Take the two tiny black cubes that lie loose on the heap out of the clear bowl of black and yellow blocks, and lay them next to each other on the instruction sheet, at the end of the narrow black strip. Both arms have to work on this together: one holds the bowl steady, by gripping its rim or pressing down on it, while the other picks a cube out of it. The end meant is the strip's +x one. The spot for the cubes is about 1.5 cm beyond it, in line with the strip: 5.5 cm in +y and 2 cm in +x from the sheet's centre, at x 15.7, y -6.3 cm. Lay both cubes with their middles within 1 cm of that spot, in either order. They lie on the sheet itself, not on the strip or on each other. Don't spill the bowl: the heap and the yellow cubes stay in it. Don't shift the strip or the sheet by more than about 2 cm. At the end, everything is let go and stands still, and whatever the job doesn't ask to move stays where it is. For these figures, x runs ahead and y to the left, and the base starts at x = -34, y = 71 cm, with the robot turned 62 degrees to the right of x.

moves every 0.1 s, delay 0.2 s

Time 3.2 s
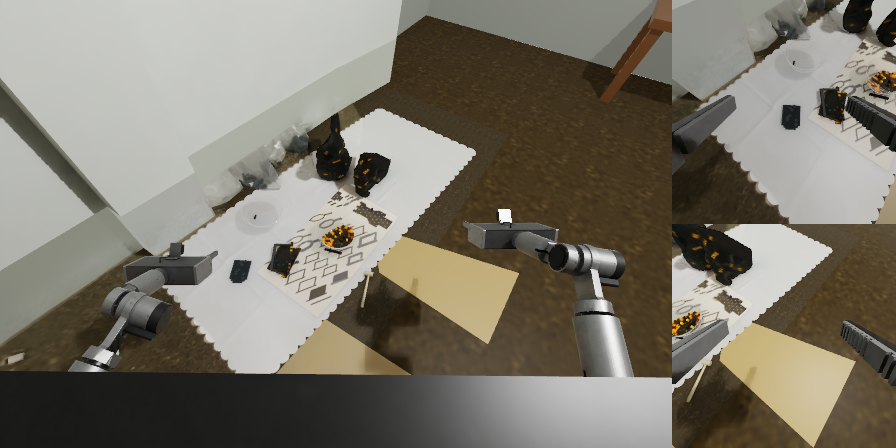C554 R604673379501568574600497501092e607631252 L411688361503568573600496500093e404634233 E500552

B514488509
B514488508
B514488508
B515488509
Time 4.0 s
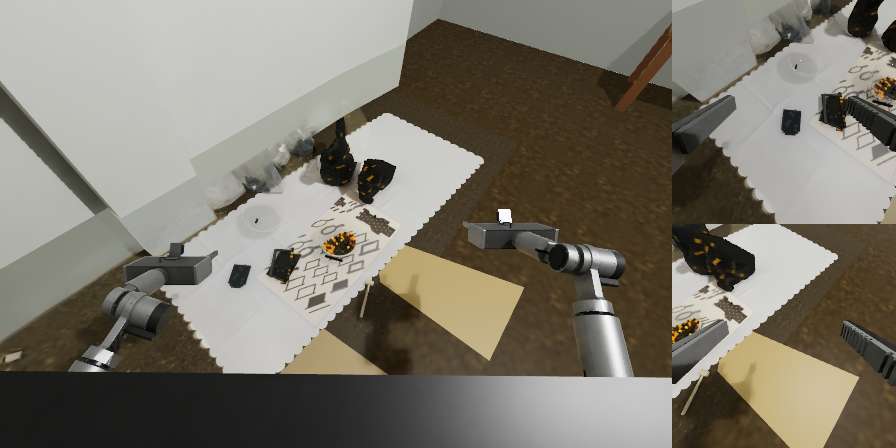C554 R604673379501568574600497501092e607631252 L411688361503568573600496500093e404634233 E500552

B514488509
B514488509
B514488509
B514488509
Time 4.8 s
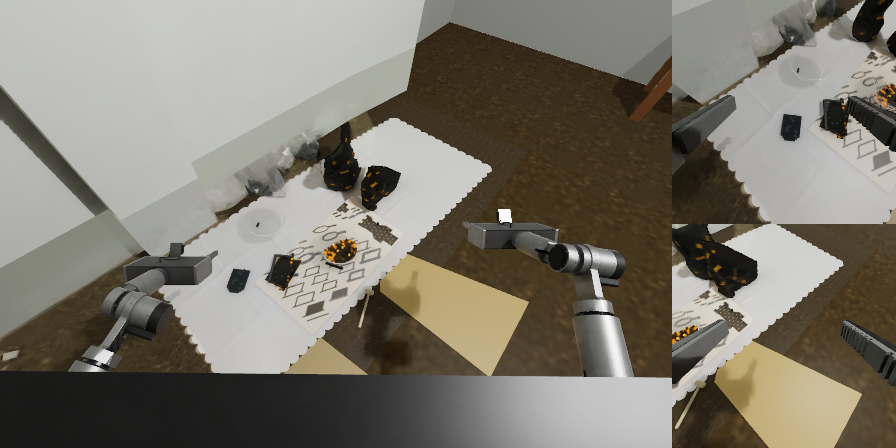C554 R604673379501568574600497501092e607631252 L411688361503568573600496500093e404634233 E500552

B514487509
B514487508
B514487509
B514488509
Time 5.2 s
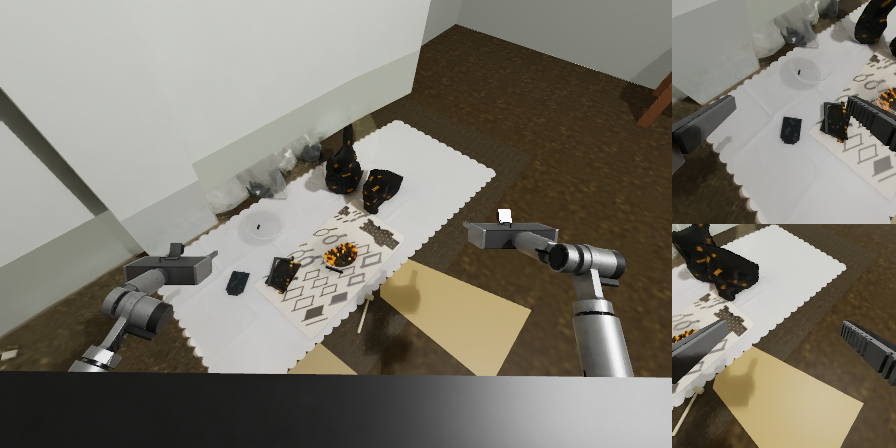C554 R604673379501568574600497501092e607631252 L411688361503568573600496500093e404634233 E500552

B514488509
B514488509
B514488508
B515488508
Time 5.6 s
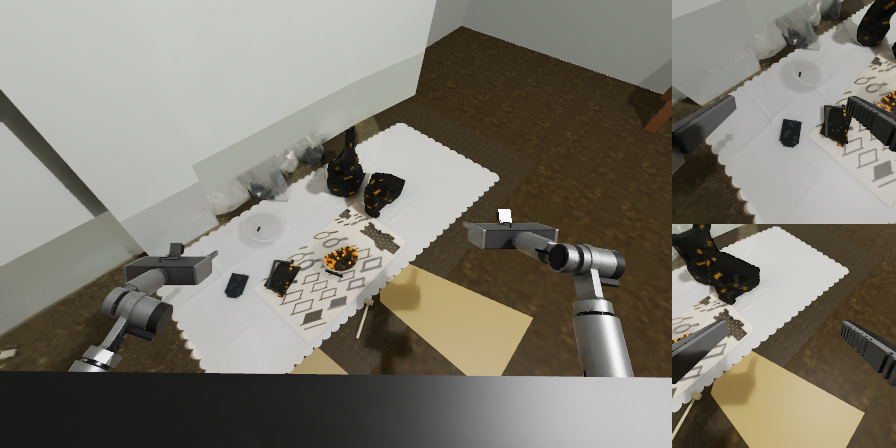C554 R604673379501568574600497501092e607631252 L411688361503568573600496500093e404634233 E500552

B515488509
B515488509
B514488509
B514488509
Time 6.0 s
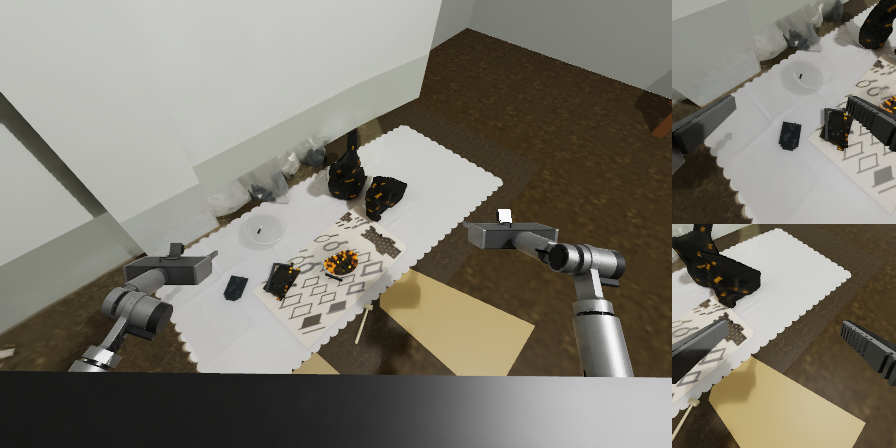C554 R604673379501568574600497501092e607631252 L411688361503568573600496500093e404634233 E500552

B514488509
B514488509
B514488508
B514488508
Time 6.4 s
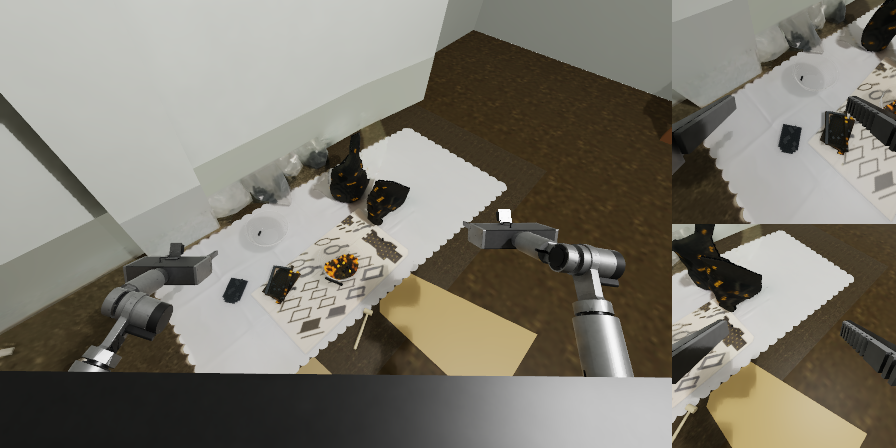C554 R604673379501568574600497501092e607631252 L411688361503568573600496500093e404634233 E500552

B514488509
B514488509
B514487509
B514487509
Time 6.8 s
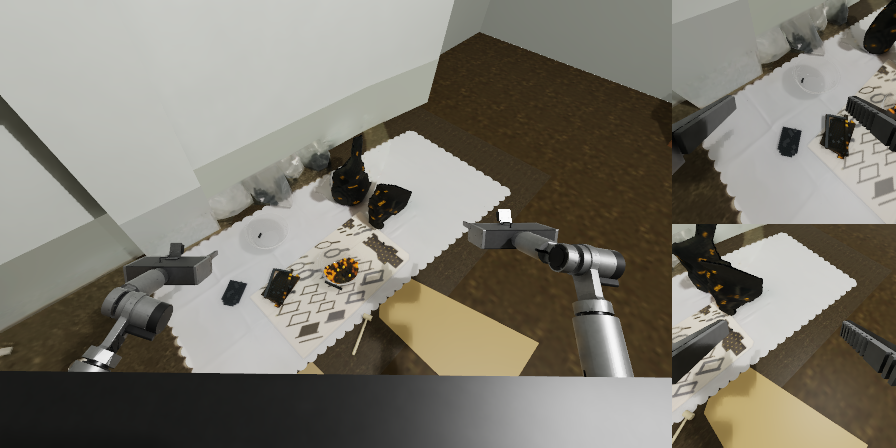C554 R604673379501568574600497501092e607631252 L411688361503568573600496500093e404634233 E500552

B514487509
B515488509
B515488508
B515488508
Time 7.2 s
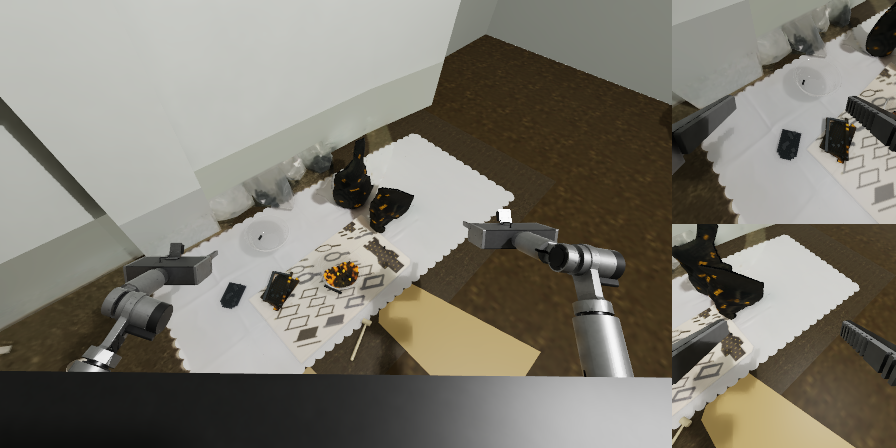C554 R604673379501568574600497501092e607631252 L411688361503568573600496500093e404634233 E500552

B514488509
B514488509
B514488509
B514488509
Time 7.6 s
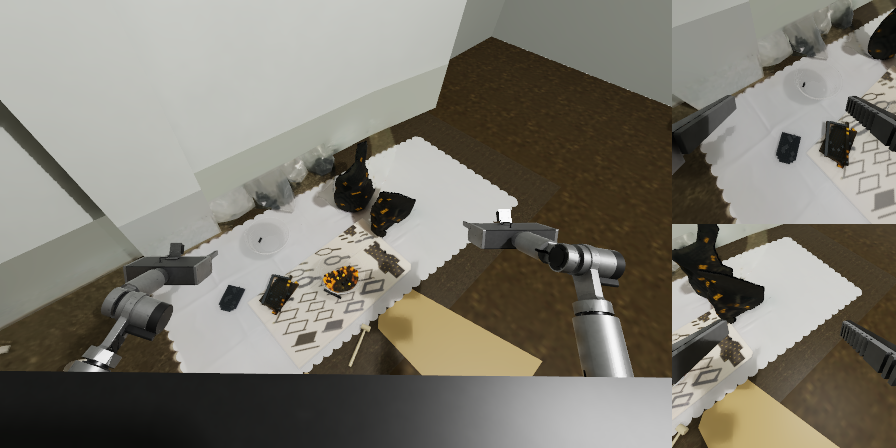C554 R604673379501568574600497501092e607631252 L411688361503568573600496500093e404634233 E500552

B514488508
B514488508
B514488509
B514487509
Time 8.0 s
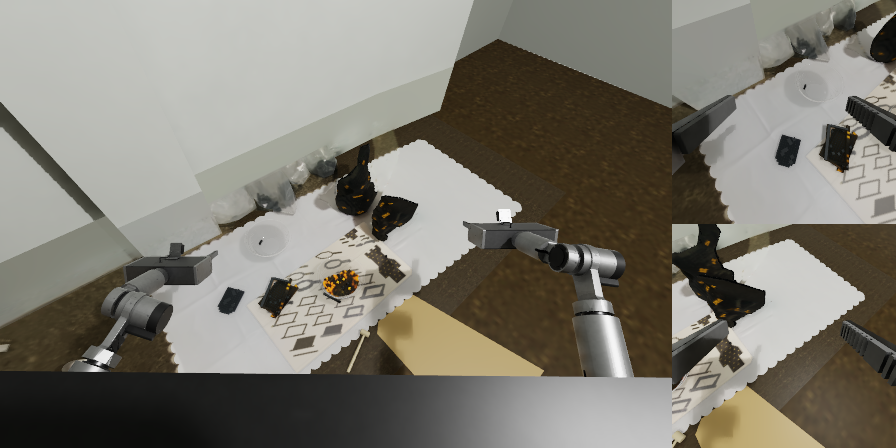C554 R604673379501568574600497501092e607631252 L411688361503568573600496500093e404634233 E500552

B514487509
B514487509
B514488509
B514488509
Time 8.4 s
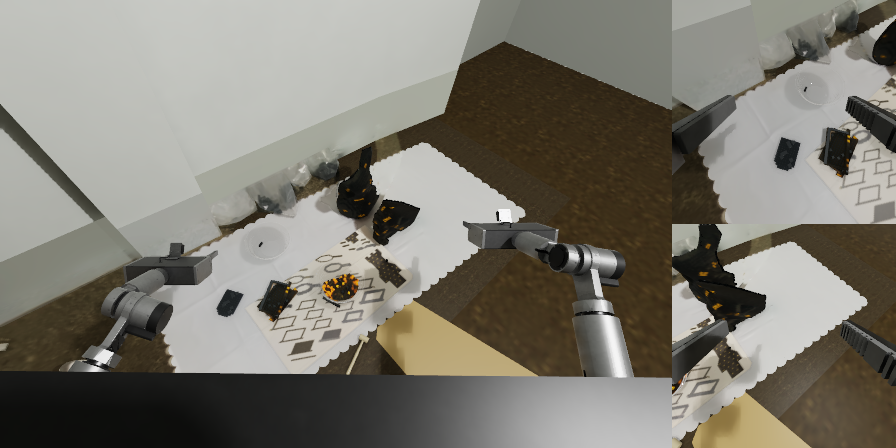C554 R604673379501568574600497501092e607631252 L411688361503568573600496500093e404634233 E500552

B514488508
B514488509
B514488509
B514488509
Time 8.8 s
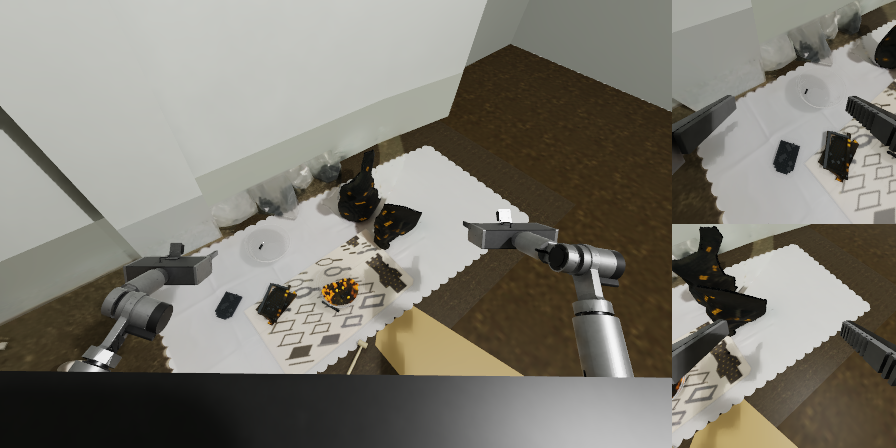C554 R604673379501568574600497501092e607631252 L411688361503568573600496500093e404634233 E500552

B514488509
B515488508
B515487508
B514487509
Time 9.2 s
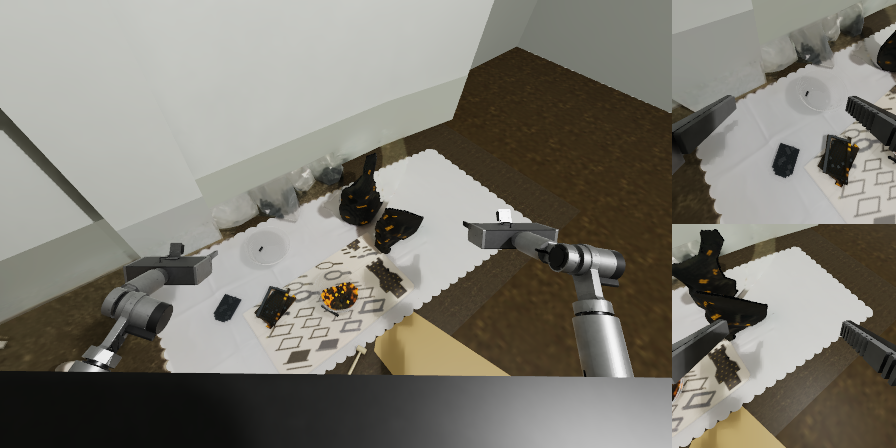C554 R604673379501568574600497501092e607631252 L411688361503568573600496500093e404634233 E500552

B514487509
B514488509
B514488509
B514488509
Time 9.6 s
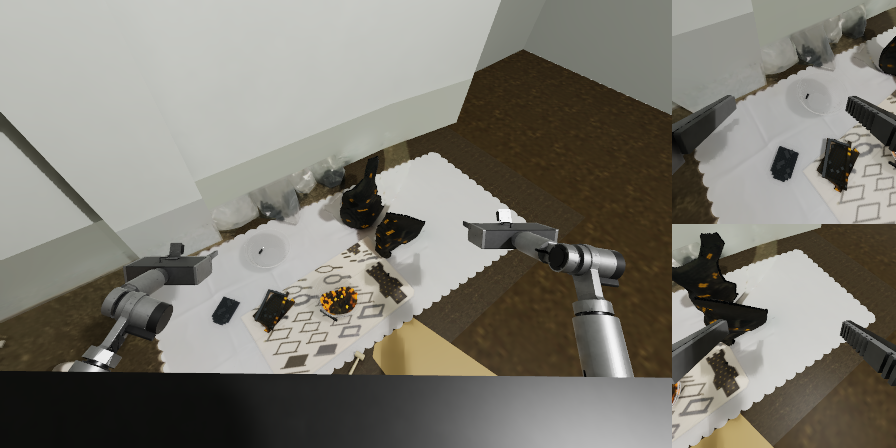C554 R604673379501568574600497501092e607631252 L411688361503568573600496500093e404634233 E500552

B514488508
B514488509
B514488509
B514488509
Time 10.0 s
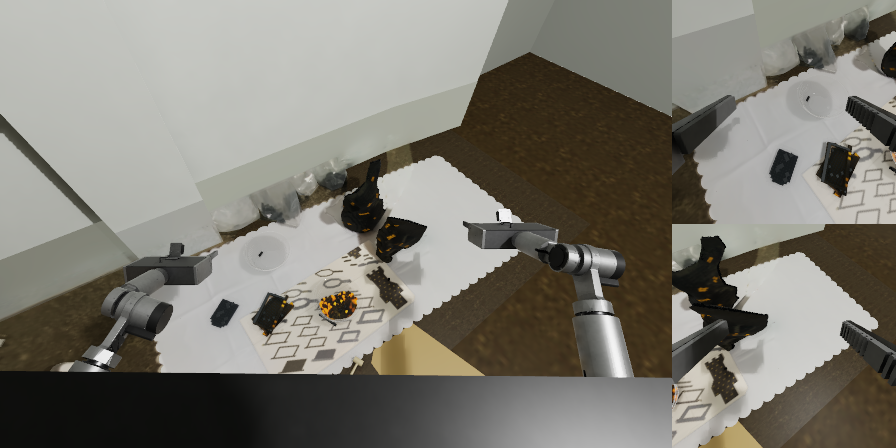C554 R604673379501568574600497501092e607631252 L411688361503568573600496500093e404634233 E500552

B514487509
B514487509
B514487508
B514488508
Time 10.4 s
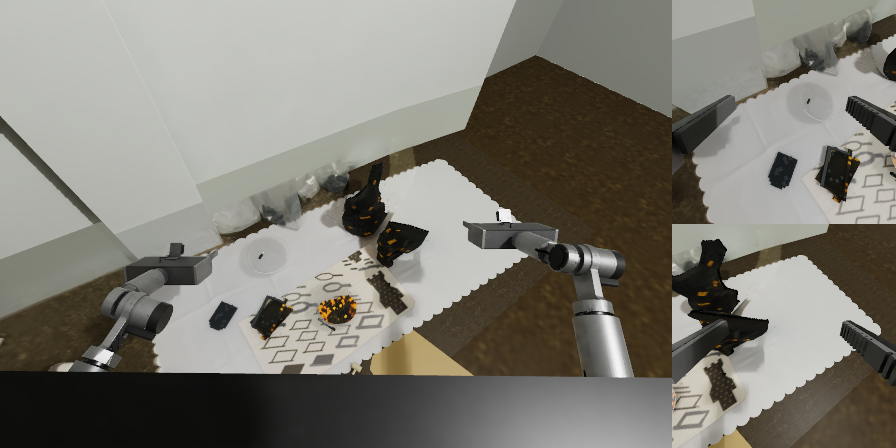C554 R604673379501568574600497501092e607631252 L411688361503568573600496500093e404634233 E500552

B514488509
B514488509
B514488509
B514488508
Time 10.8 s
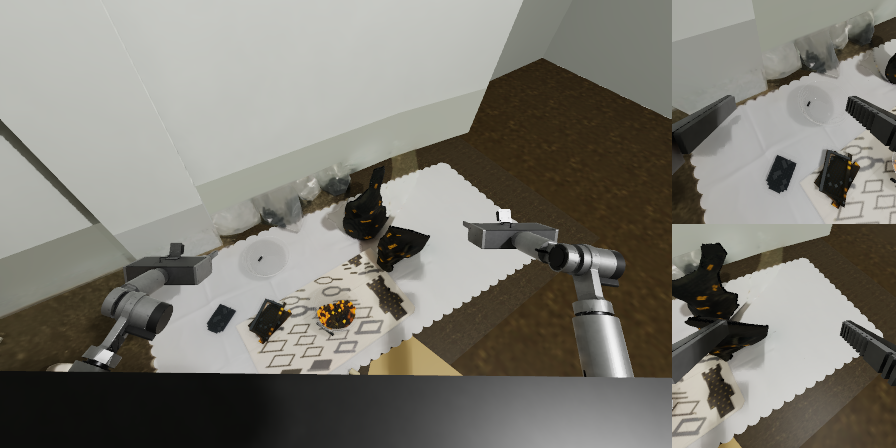C554 R604673379501568574600497501092e607631252 L411688361503568573600496500093e404634233 E500552

B510491506
B507494504
hold
hold
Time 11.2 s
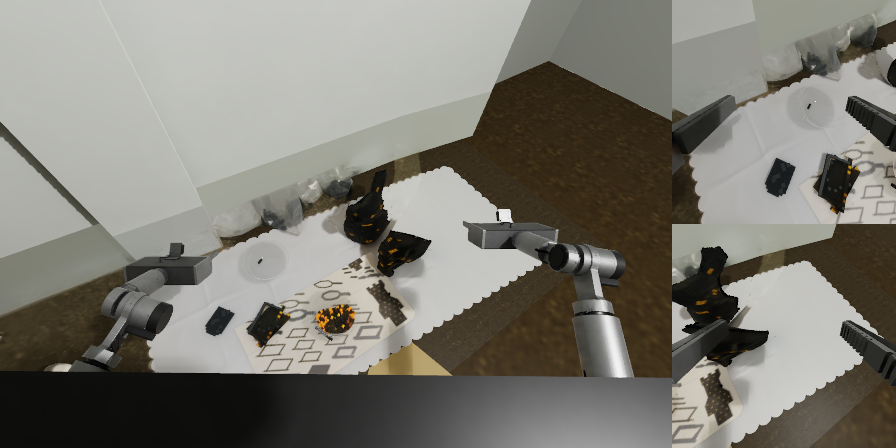C554 R604673379501568574600497501092e607631252 L411688361503568573600496500093e404634233 E500552

hold
hold
hold
R491500495499500501460 L510500496500502500460
R482500491497500502460 L520500493499503501460
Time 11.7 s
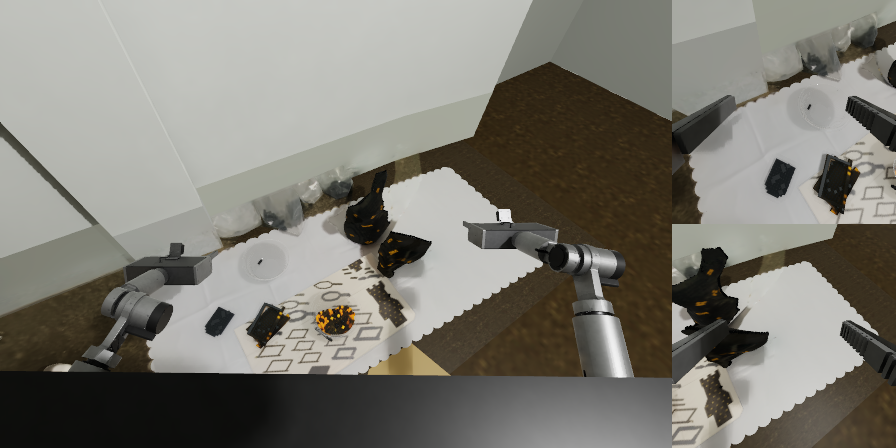C554 R604673379501568574600497501092e607631252 L411688361503568573600496500093e404634233 E500552

R472502486494500503460 L531501489498506501460
R465503482493500504461 L540501487498509501461
R458504479490500506475 L546503484498512502474
R455506477488500507488 L548504483497514502487
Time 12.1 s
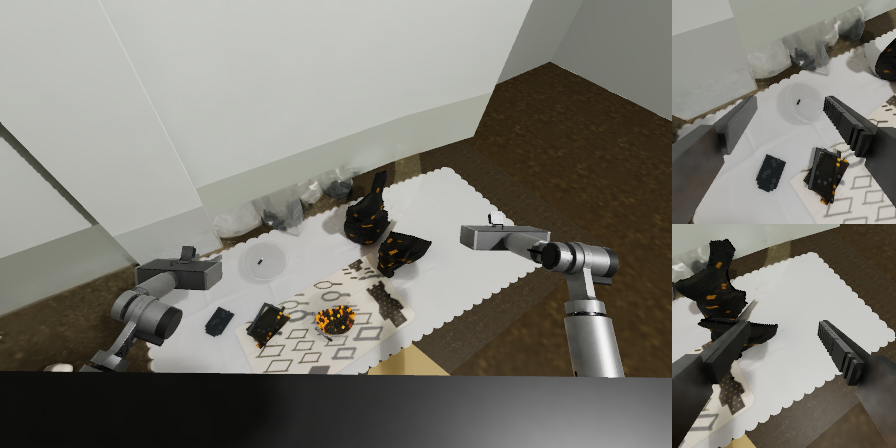C554 R596673375499572570600501500049e603632252 L422688358507569572600497493050e406634232 E500552

R454509477487499508495 L549505482496515502495
R455510477486500509500 L548506483497516503500
R457511478486500509500 L547507484497516503500
R458514479486499508500 L546507484496516502500
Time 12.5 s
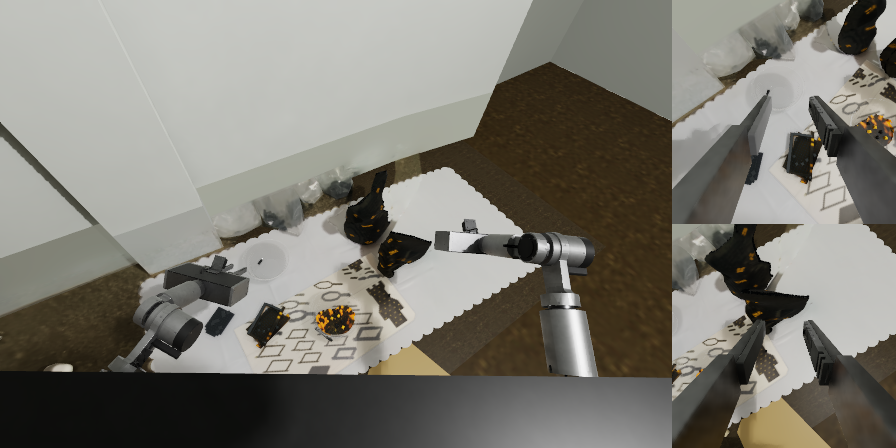C554 R576676365490583555599512499031e593631255 L443690351520573566596500472031e407635232 E500552

R459516479485500508500 L546509484496516502500
R459518479485500509500 L546510485497517503500
R460521480486500509500 L547512484497517503500
R460524479486500508500 L546514485496516502500
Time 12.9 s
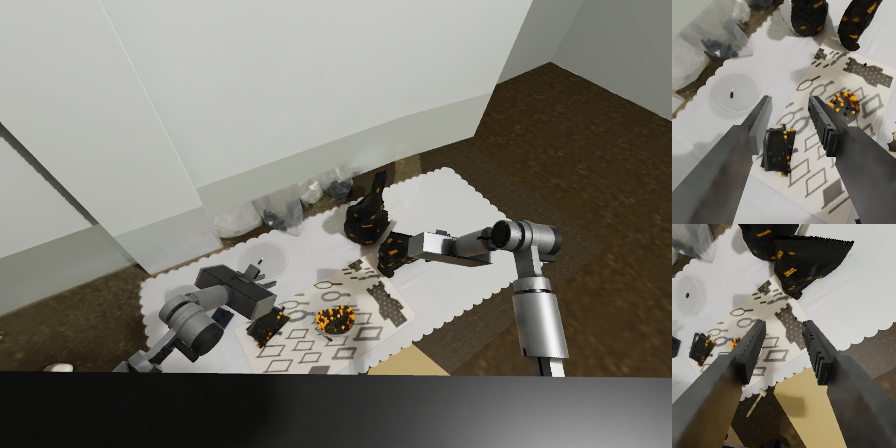C554 R558684355479591535597524496030e585629260 L464694344532577555586501448031e407634238 E500552

R461526480487500508500 L546517484496515502500
R463529481488500507500 L545518485497513502500
R469528483490500506500 L539519487498511502500
R474526485492500505500 L534518489499509501500
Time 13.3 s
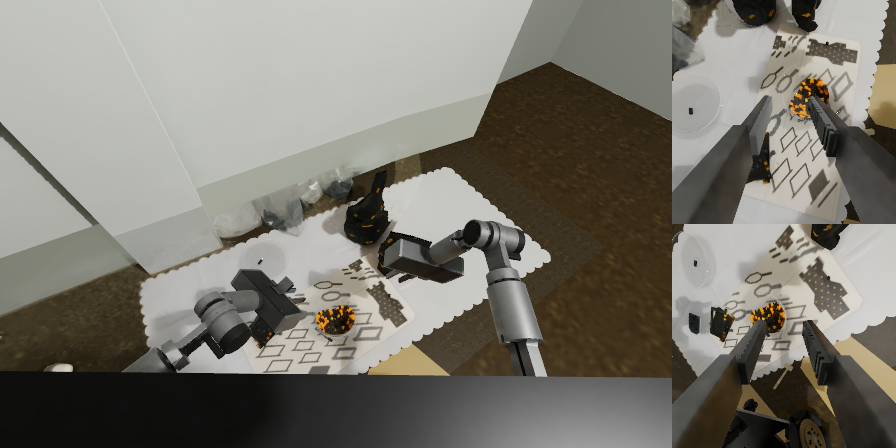C554 R542695346468593516594534489030e579626264 L483701336540582541571501430031e411634246 E500552

R481520490495500503500 L525514491499505501500
R486514493497499502500 L518509494499503501500
R493507497 L509505497
L502501500
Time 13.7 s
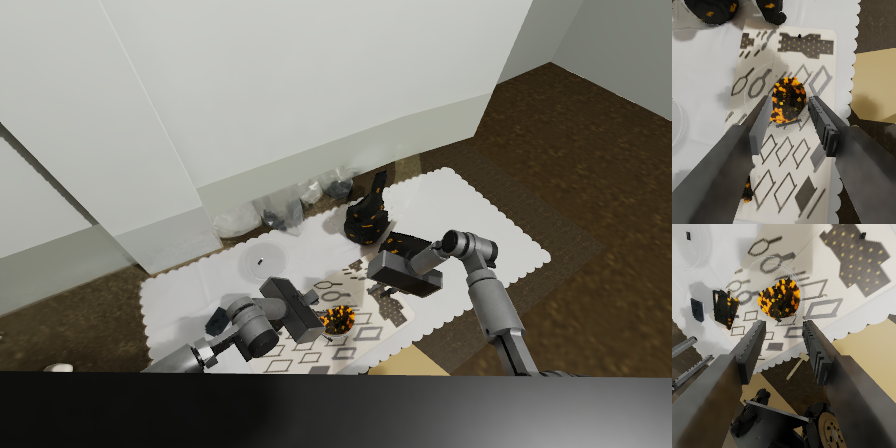C554 R532705340462592506591538485030e576624267 L497708331543583534562500422031e418633251 E500552

L500500500
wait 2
R500507500e499507499 L500507500e499507500
R500514500e499514498 L500514500e499514500
R500518500e500518499 L500517501e500517500
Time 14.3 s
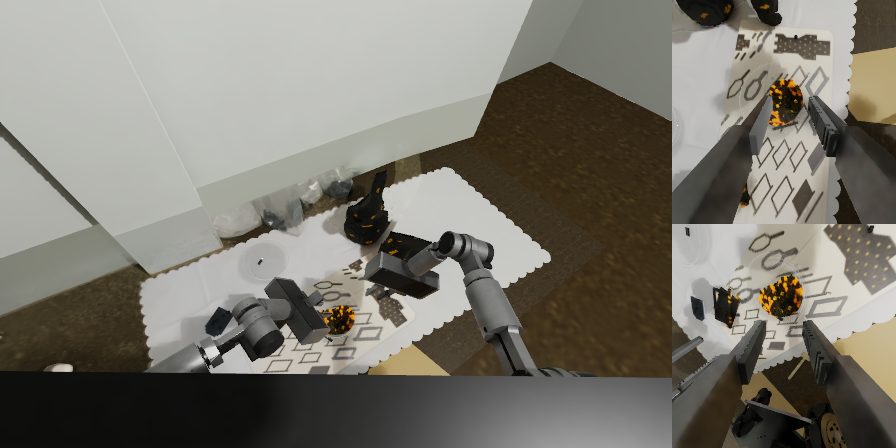C554 R530706340462592505591539485030e576623268 L499709331544583534562500421031e419633251 E500552

R500518500e501518499 L500517500e500517500
R500517500e500518499 L500517500e500517500
R500517500e500518498 L500518500e500517500
R500518500e500518499 L500518500e500517500
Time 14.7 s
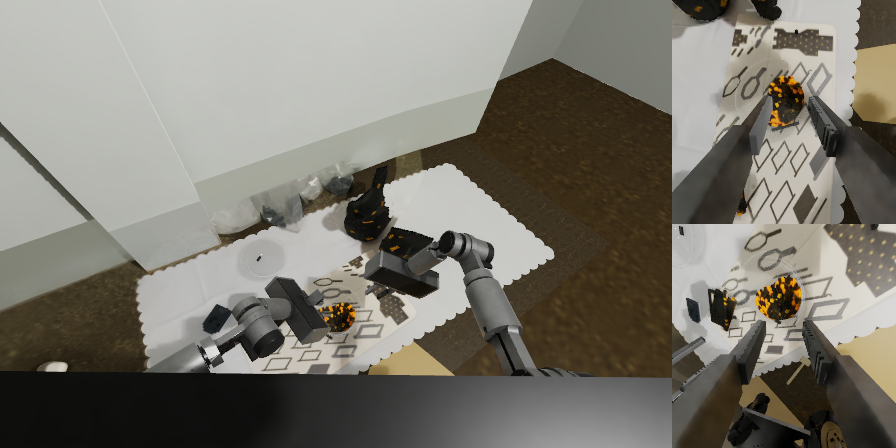C554 R530706340461592506591539485030e576623268 L499708331544583534562500421031e419632252 E500552

R500518500e500518499 L500518500e500517500
R500518499e500518499 L500517500e500517500
R501518499e500518498 L500517500e500517499
R501517501e500518499 L500518500e500517500
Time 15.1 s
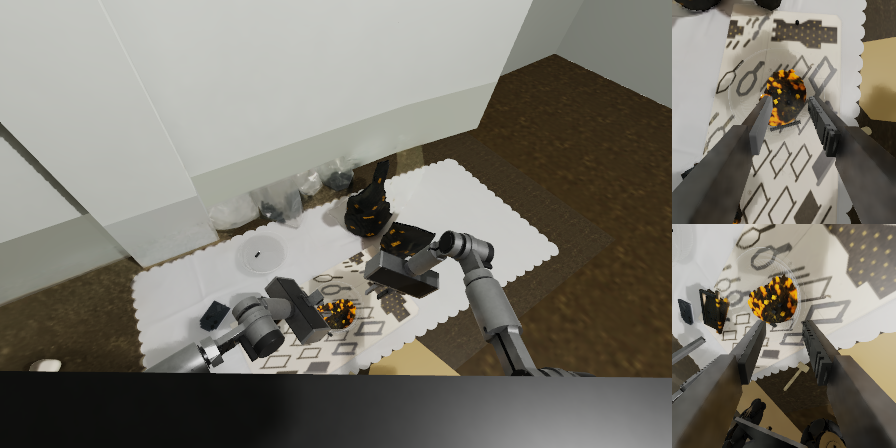C554 R530706340461592506591539485030e576623268 L499709331544583534562500421031e419632252 E500552

R500518500e500518499 L500518500e500518500
R500518500e501518499 L500517500e500517500
R500518500e501518499 L500517500e500517500
R500518500e500518499 L500518500e500517500
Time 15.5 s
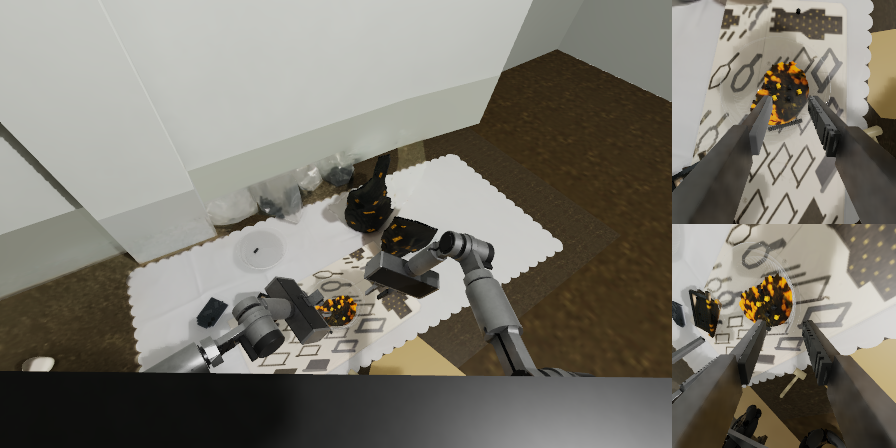C554 R530706340461592506591539485030e576623268 L499709331544583534562500421031e419632252 E500552

R500517500e500518499 L500518500e500517500
R500517500e500518499 L500518500e500517500
R500512500e500512499 L500511500e500511500
R500506499e500506499 L500505500e500505499
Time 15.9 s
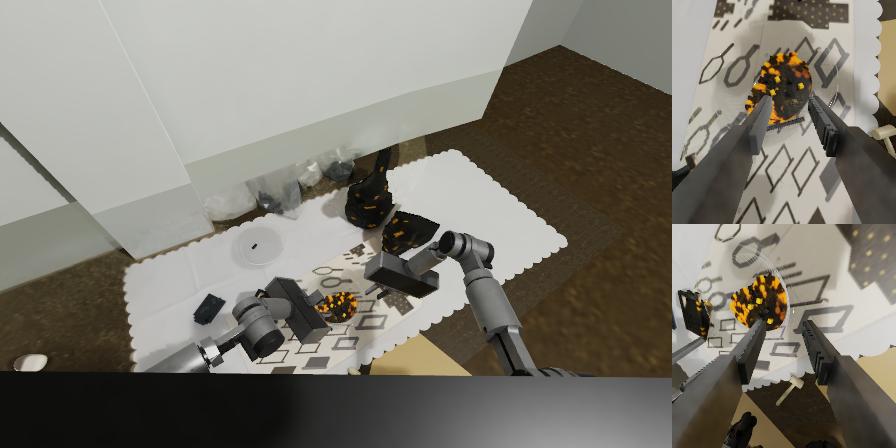C554 R530706340461592506591539485030e576622268 L499709331544583534562500421031e419632252 E500552

R500502500e500504499 L501503500e500503500
R500503500e500504499 L501503500e499504500
R500503500e499505498 L500502500e499505499
R500503500e499506498 L500502500e499506499
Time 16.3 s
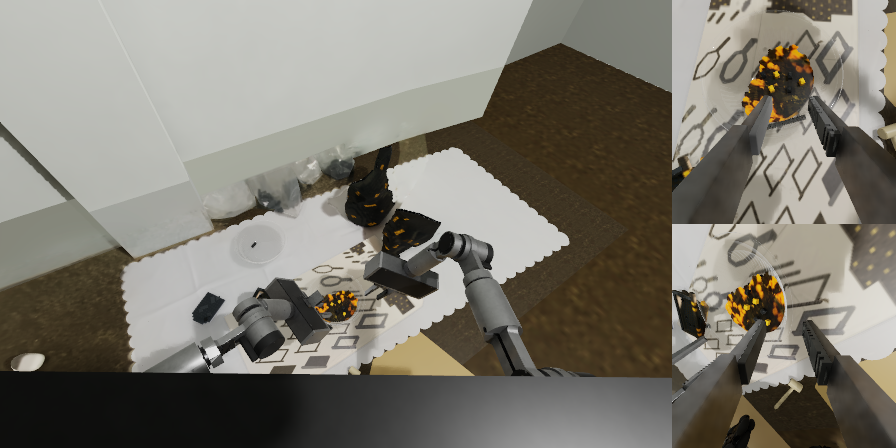C554 R530706340461592505591539485030e576623268 L499710331544583534561500421031e419633252 E500552

R500504499e500505498 L500504500e500504499
R500502500e500504499 L500502500e500503499
R500503500e500505499 L500502500e499504499
R500503500e500506499 L500503500e499505500
